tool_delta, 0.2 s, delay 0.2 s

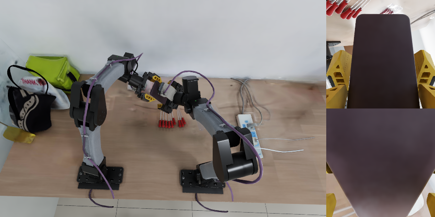R 18 705 434, -67 56 49, 38 -32 87, 93. L -16 675 439, 89 39 -24, 37 -31 88, 72. Camera 842, 2 89 46, 100 -2 0

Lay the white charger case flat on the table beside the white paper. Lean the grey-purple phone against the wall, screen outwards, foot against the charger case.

R500502511500500501501 L500500500500500500482
